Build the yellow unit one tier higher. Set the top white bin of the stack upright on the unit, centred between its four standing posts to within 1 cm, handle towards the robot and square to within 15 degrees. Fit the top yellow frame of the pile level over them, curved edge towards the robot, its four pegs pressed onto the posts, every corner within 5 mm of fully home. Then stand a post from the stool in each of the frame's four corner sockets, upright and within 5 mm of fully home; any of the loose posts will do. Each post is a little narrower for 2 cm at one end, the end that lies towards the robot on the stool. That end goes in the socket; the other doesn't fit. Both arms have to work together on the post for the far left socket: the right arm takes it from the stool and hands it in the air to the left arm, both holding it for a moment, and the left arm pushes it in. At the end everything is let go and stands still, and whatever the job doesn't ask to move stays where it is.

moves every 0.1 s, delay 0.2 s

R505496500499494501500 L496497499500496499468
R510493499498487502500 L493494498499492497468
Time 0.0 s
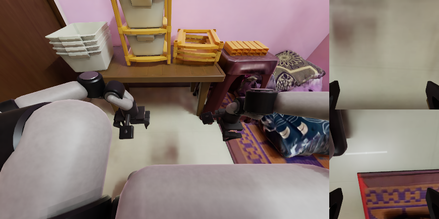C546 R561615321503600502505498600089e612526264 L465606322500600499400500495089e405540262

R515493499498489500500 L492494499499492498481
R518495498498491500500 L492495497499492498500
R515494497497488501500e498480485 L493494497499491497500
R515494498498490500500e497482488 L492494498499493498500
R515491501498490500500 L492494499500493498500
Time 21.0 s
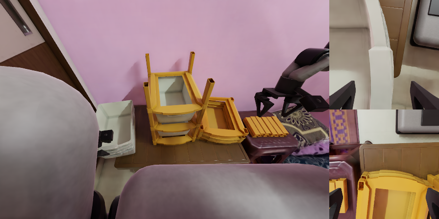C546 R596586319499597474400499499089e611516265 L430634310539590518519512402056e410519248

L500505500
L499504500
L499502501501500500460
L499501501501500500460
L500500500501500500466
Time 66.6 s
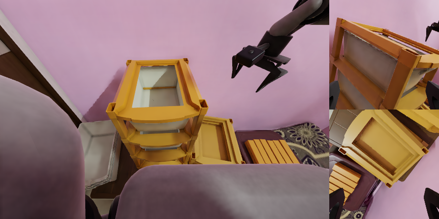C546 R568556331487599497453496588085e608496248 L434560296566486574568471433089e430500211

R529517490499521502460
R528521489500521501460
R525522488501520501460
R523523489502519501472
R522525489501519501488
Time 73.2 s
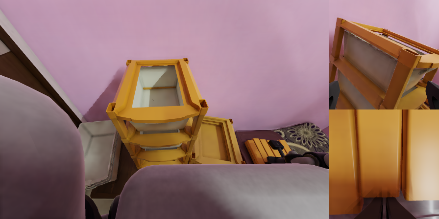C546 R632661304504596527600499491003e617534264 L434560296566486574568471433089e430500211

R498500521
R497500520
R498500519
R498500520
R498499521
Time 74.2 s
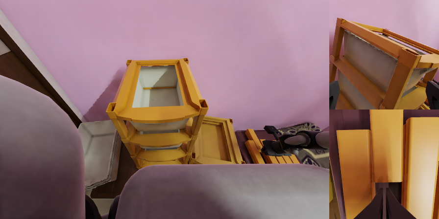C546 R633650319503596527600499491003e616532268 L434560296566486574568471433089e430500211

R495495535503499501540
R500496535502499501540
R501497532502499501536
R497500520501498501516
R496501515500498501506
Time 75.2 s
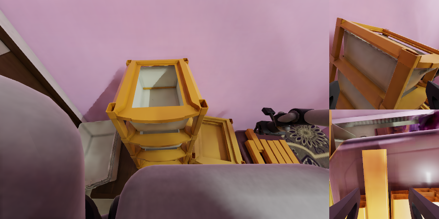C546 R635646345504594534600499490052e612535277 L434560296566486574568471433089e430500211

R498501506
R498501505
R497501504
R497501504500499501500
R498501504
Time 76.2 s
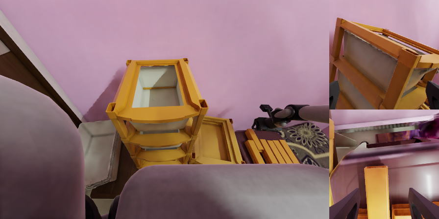C546 R636645350504594535599500490052e610537280 L434560296566486574568471433089e430500211

R497501499
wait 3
R499502500
R498504500
R498505500500499500500
R498505501
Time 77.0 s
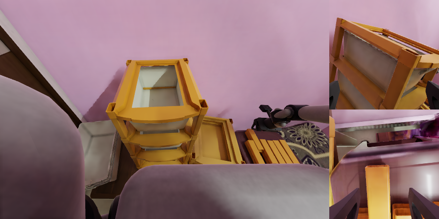C546 R635647350503594534600500491052e610538280 L434560296566486574568471433089e430500211

R499504501
R499504502501499499500
R499504503
R500503502
R500503502
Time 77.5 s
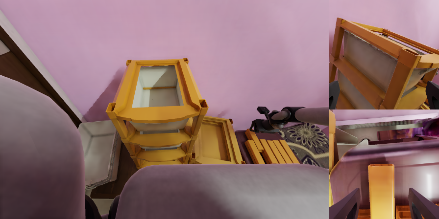C546 R634650350503594534600500493052e609540281 L434560296566486574568471433089e430500211

R501503502
R501504502501499500500
R500504502
R500504502
R499504502
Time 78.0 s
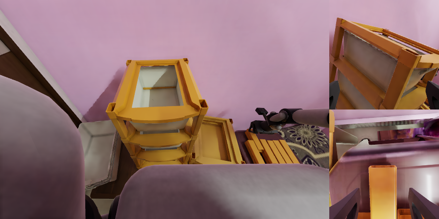C546 R633652349502594534600500494052e609542281 L434560296566486574568471433089e430500211

R499504502
R500503502
R501503502
R501503503
R500504502
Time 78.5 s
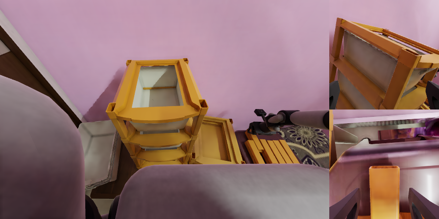C546 R633654350502594534600500494052e608543282 L434560296566486574568471433089e430500211

R500504502
R500504502
R501505502
R500505502
R500503502
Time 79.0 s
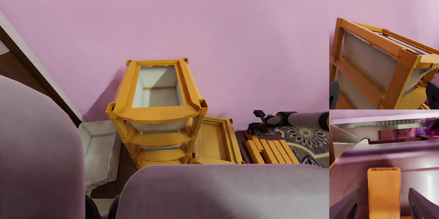C546 R633657350502594534600500494052e607545283 L434560296566486574568471433089e430500211

R500500502500499500471
R501499502501499499471
R501498502501500499483
R501498502501500500490
R501498501500500500490
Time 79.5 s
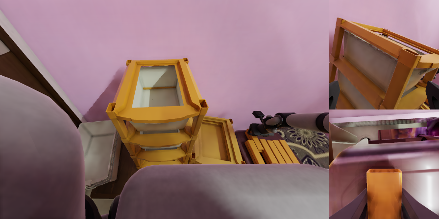C546 R633658350502594534600500495032e607547283 L434560296566486574568471433089e430500211

R500498501500500499490
R501499501
hold
hold
hold
R499495500
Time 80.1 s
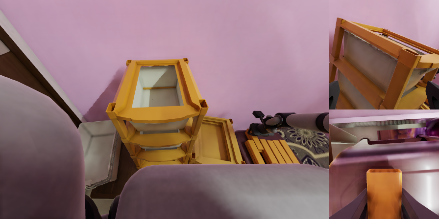C546 R633658350502594534600499495032e607546283 L434560296566486574568471433089e430500211

R499489501
R500481502
R504477499
R503461498501500500490
R500445498
R494436501506495503490
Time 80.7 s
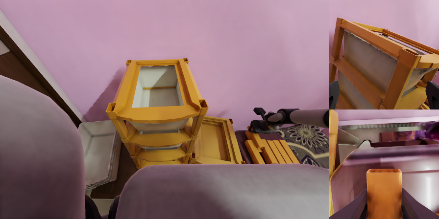C546 R631649350501594534600500496032e610538279 L434560296566486574568471433089e430500211

R488437502510489506490
R482442498511487508490
R481443497511487507490
R480442500511487507490
R479441501511487507490
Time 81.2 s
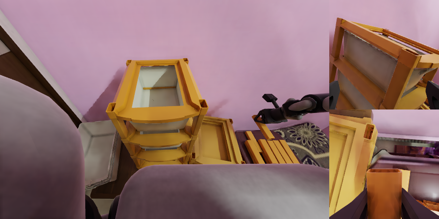C546 R624623350487589544599509512032e614521267 L434560296566486574568471433089e430500211

R479442500511487508490
R478443498511486508490
R478444498511487507490
R477444498511487508490
R476443499511486508490
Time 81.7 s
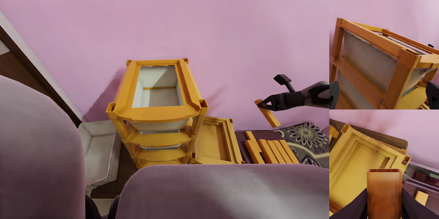C546 R611594350462576554591518538032e614509252 L434560296566486574568471433089e430500211

R477443499511486507490
R476441500511486508490
R475441500511486508490
R474445500511486508490
R472446501512486508490
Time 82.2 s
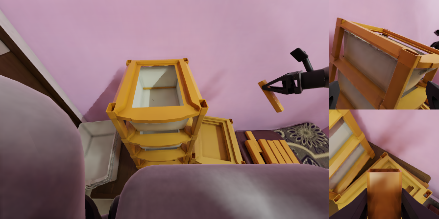C546 R599567349439559553575521563032e613503242 L434560296566486574568471433089e430500211

R470450504512486509490
R468453506511485509490
R466459509510485509490
R463461512511485509490
R460466515511486509490
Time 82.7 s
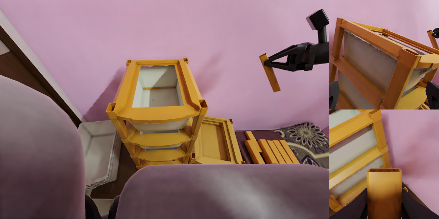C546 R582540351417536543551516585032e612502243 L434560296566486574568471433089e430500211

R457471518510485509490
R461481518508487508490
R466487517507489506490
R469490516506490506490e502513529
R481492511504494504490e503511519
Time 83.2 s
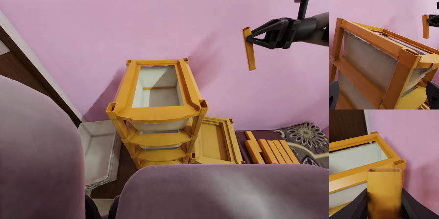C546 R562527359405519527528505596032e612504255 L434560296566486574568471433089e430500211

R480499510504494504490
R474503514504492504490
R466498518506490506490
R475495512505493504490
R478496512504493503490
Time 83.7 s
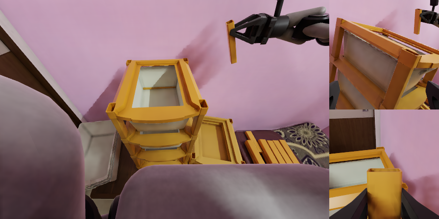C546 R549523366402508516516498599032e611510268 L434560296566486574568471433089e430500211

R477496516505492504490
R468495518507491506490
R474500511504493504490
R475501510504493504490
R474499513506493504490
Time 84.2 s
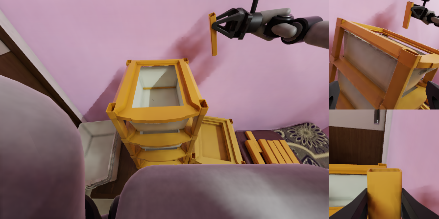C546 R536521373400500503503490599032e606516282 L434560295566486574568471433089e430500211

R468499514506492505490
R474502507503493503490
R481505503501497502490
R485506502
R485508502
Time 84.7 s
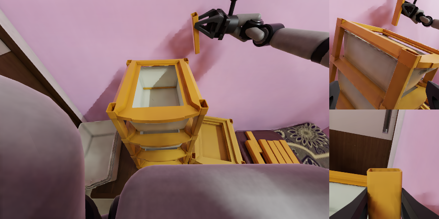C546 R524521377400495493494483598032e598522293 L434560295566486574568471433089e430500211

R486507501
R488507500
R490505500
R492503499
R493503499
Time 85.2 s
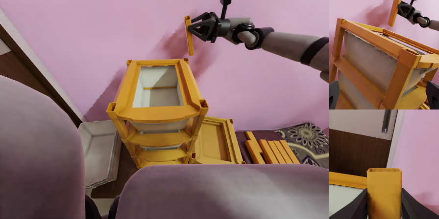C546 R519523378400494494495482598032e597524295 L434560296566486574568471433089e430500211

R493504499
R493504500
R493504500
R495503500
R498502500
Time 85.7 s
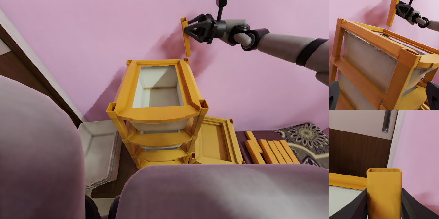C546 R516524378400494494495482598033e596524295 L434560296566486574568471433089e430500211

hold
hold
hold
hold
hold
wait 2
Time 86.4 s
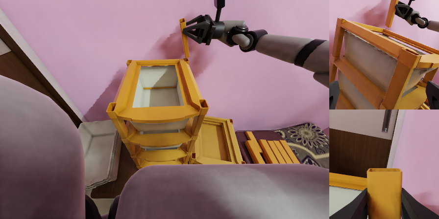C546 R516525378400494494495482598033e596525296 L434560296566486574568471433089e430500211

R500502500
R500505500500500499490
R500506500
R500505500500500498490
R500505500
R500504500
R500503500
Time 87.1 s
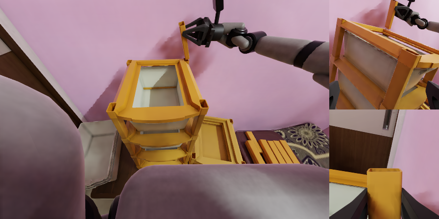C546 R515528377400496494494482598033e596525296 L434560296566486574568471433089e430500211

R500504500
R499504499
R499502498
R498500497499500500490
R499500496499500501490
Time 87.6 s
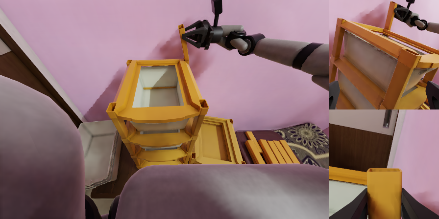C546 R515529377400496494495482598033e596526296 L434560296566486574568471433089e430500211

R503500499497500504490
R506499501495500507490
R506500501496499506490
R505501501497499504490
R505498502498499504490
